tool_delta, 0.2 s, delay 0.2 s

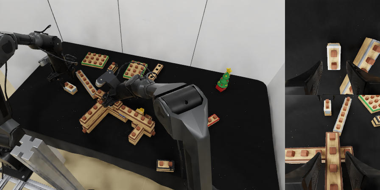R -143 629 513, -58 71 40, 57 1 82, 47. L -358 669 635, 0 100 0, 55 0 83, 48. Camera 736, 0 77 63, 100 0 0

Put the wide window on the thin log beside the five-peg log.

R500500500500500500501 L500500514500500500500
